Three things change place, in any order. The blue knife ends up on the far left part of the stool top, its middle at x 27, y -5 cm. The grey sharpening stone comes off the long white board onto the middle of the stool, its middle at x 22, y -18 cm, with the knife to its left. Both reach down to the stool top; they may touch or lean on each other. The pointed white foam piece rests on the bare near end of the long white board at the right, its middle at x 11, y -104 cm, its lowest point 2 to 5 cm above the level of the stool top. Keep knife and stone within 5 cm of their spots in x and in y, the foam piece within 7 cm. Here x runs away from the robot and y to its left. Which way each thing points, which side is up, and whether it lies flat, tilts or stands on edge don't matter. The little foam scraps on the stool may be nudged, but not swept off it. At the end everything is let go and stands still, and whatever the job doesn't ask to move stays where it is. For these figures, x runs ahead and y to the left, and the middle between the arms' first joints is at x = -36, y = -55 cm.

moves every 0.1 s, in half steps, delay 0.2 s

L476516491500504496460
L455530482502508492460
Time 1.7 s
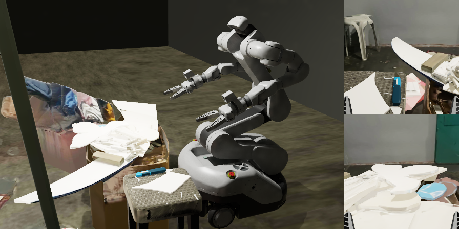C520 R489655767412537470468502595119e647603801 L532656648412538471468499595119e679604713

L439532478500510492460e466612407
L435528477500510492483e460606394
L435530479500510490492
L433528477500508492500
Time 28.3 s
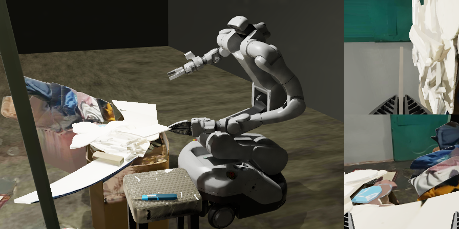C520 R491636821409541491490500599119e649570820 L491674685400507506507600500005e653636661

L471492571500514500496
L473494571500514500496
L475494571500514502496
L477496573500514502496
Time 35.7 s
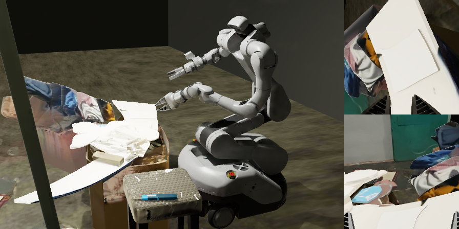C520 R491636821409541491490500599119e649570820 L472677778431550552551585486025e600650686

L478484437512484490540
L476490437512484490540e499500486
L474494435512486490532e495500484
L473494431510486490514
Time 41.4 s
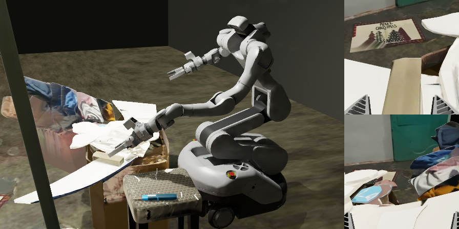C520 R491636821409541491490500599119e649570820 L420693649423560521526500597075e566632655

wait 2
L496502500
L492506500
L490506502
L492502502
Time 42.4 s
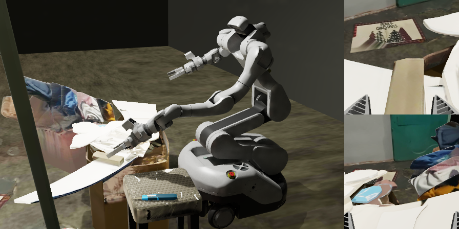C520 R491636821409541491490500599119e649570820 L418694649423560520526500597075e564630655

L492504500
L490504500
L490506500
L492504500
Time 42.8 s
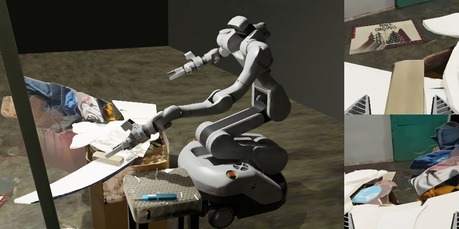C520 R491636821409541491490500599119e649570820 L417695649423560521527501596075e562629654

L494506500500502500500
L496508498
L496508498
L496506498
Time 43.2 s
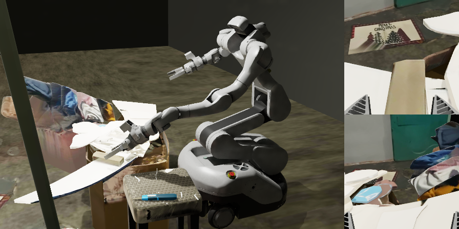C520 R491636821409541491490500599119e649570820 L415697649423560522528501596075e561627653

L496506498
L498508498
L498510498
L498508498
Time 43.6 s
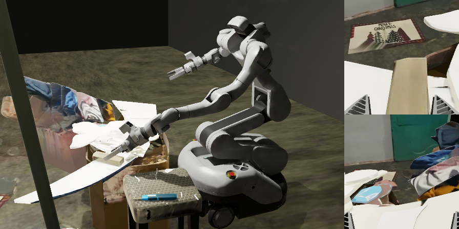C520 R491636821409541491490500599119e649570820 L415698649423560522528501596075e560626652

L498504494
L496502492
L496504490
L496502490
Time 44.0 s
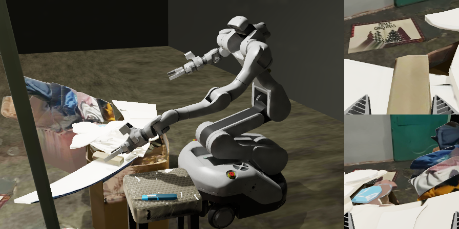C520 R491636821409541491490500599119e649570820 L415700648423560522528501596075e559625651

L498504490
L498508492
L498510492
L498510494
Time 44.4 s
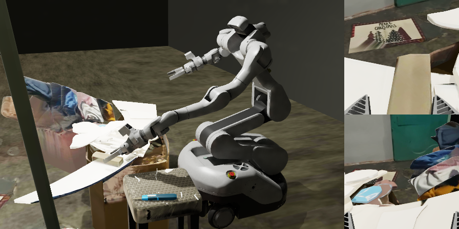C520 R491636821409541491490500599119e649570820 L414701647423560522528500596075e558622650

L498508496
L500510498
L500506500
hold
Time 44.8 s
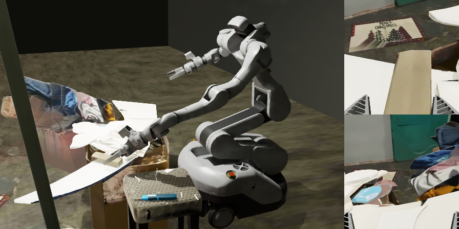C520 R491636821409541491490500599119e649570820 L414703646423560522528501596076e557620648

hold
hold
hold
L498500500500500500460
L500500500500500500460
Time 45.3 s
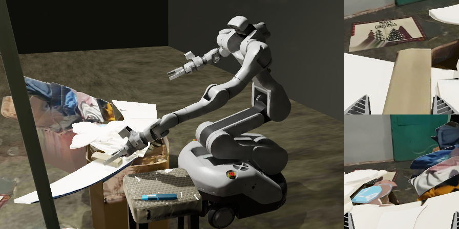C520 R491636821409541491490500599119e649570820 L414703646423560522528501596076e556620648

L500500500500500500460
L500500500500500500460
L500500502500500500460
L510478498
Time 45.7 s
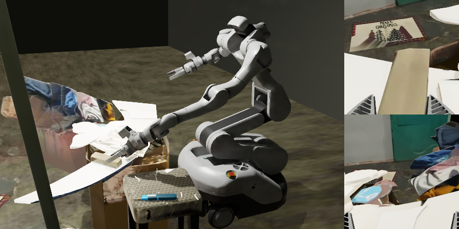C520 R491636821409541491490500599119e649570820 L414703646423560522527501596062e557621649

L522454495
L528446493
L530452495
L518472499
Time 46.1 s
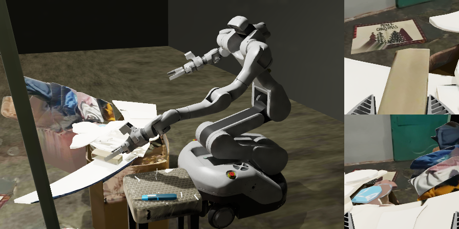C520 R491636821409541491490500599119e649570820 L417695644423560522527501596062e561626651

L508494500
L504504502
hold
hold
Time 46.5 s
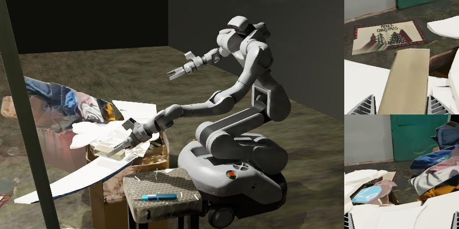C520 R491636821409541491490500599119e649570820 L419692644423560522527500596062e565630652

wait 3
L525500485500498498490
L547500470500494498490
L560502458500490500490
L564506458502490500490
L566508459500490500490
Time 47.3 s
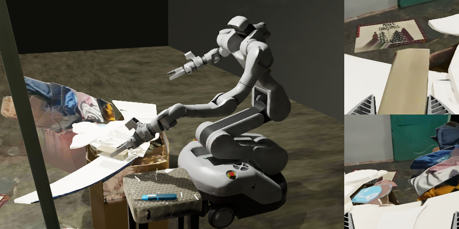C520 R491636821409541491490500599119e649570820 L424691641422560520525501597062e569633653

L566506459500490498490
L564506460500490498490
L564504458500490500490
L564504458500492500490
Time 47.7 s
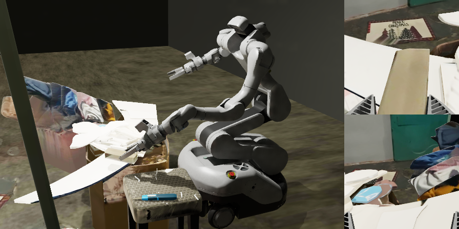C520 R491636821409541491490500599119e649570820 L436691633421560515519500598062e579640654

L564506460500492498490
L564504460500490498490
L564502460500490500490
L564504458500490500490
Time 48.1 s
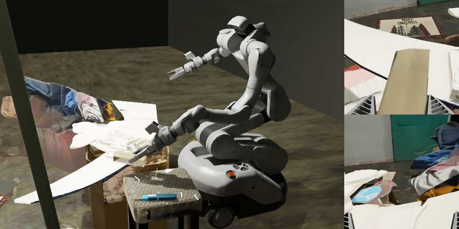C520 R491636821409541491490500599119e649570820 L448691626421560510513500599062e589644655

L564504460500492500490
L562502462502492500490
L562502462502492500490
L561502464500492500490e552504496
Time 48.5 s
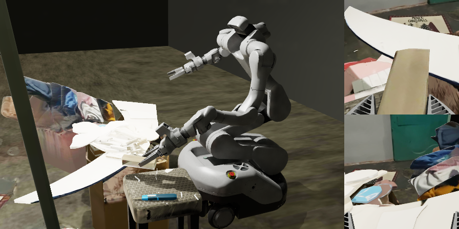C520 R491636821409541491490500599119e649570820 L461691617420560505507501600062e598646657

L561502464500490500490e554502494
L566504459500490498490
L566504457500490498490
L562502462500492500490
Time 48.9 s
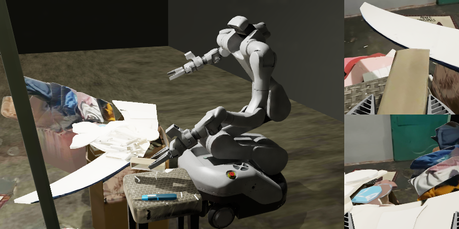C520 R491636821409541491490500599119e649570820 L474691609420560500500500600062e609647657

L559504464500492500490
L553516470500492500490
L545522474500494500490
L527518487e526498501
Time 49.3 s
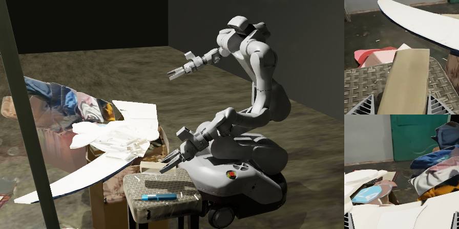C520 R491636821409541491490500599119e649570820 L486692601420560495494500600062e616648658

L514524491
L510530492
L510530492
L506518494500498500490
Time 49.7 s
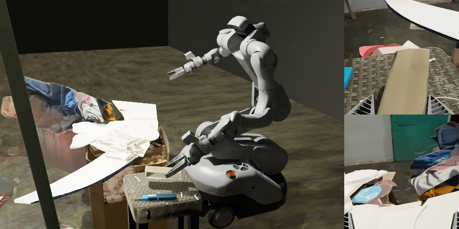C520 R491636821409541491490500599119e649570820 L489696600421560494493500600062e620648658

L502514498
L500514498
L500516500
L500512498
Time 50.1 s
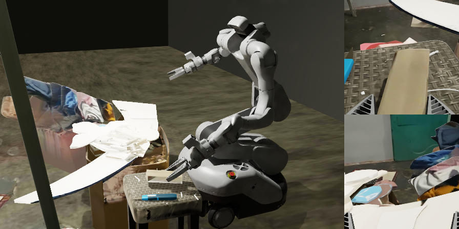C520 R491636821409541491490500599119e649570820 L490700599421561493492501600062e620648659

L500510498
L500510498
L500510498
L500508498
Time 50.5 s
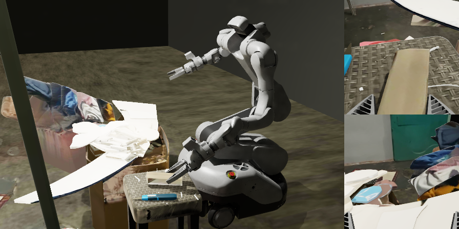C520 R491636821409541491490500599119e649570820 L490703599421561493492501600062e620648660

L500504498500498502516
L500500498500498502516
L500500498502500502515
L502502496
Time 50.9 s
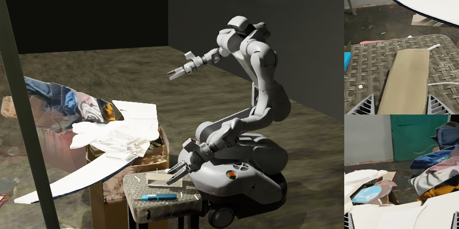C520 R491636821409541491490500599119e649570820 L490704599421560493492501600067e620648660

L502502496
hold
hold
hold
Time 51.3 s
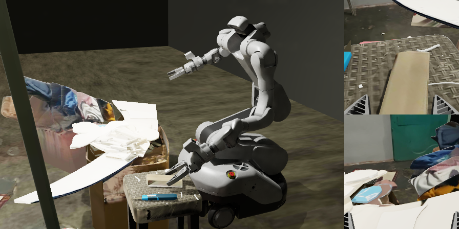C520 R491636821409541491490500599119e649570820 L490704599420560493492500600076e622648660

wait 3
L516464503
L530430503
L550422502498498502500
L562432502498498504500
L572442507500500506500
L578448511500500508500e579484521
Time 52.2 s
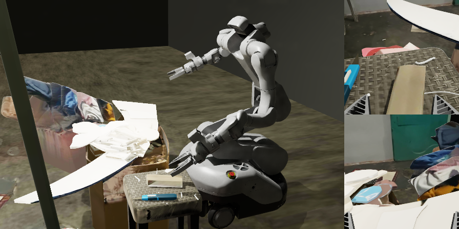C520 R491636821409541491490500599119e649570820 L496690599419558493492500600076e626647661

L580452511500500508500e583480525
L584454509500500508500
L550474508
L518498507e522492507
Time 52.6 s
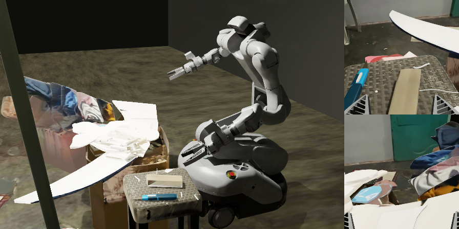C520 R491636821409541491490500599119e649570820 L513676600415551493491500600076e639645665

L502504504e510494496
L504506502
L502504504
L500504504
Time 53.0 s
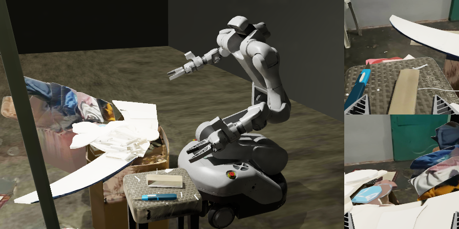C520 R491636821409541491490500599119e649570820 L515675600414551493491500600076e644644667

hold
hold
hold
hold
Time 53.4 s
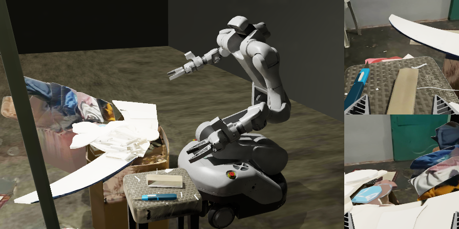C520 R491636821409541491490500599119e649570820 L515676601414551493492500600076e644643667

hold
hold
hold
hold
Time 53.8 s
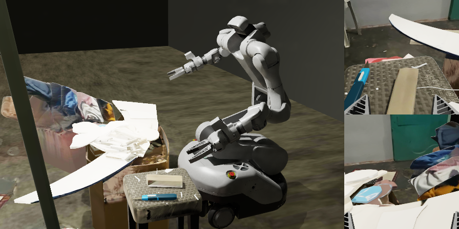C520 R491636821409541491490500599119e649570820 L515676601414551493492500600076e644643667

hold
hold
hold
hold
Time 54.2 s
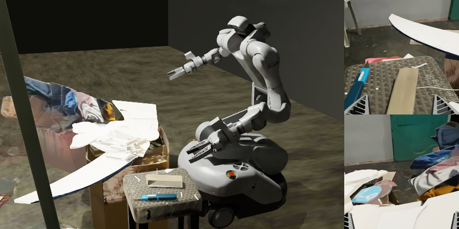C520 R491636821409541491490500599119e649570820 L515676601414551493492500600076e644643667

hold
hold
hold
hold
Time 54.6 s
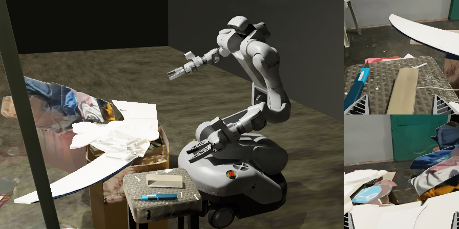C520 R491636821409541491490500599119e649570820 L515676601414551493492500600076e644643667

done
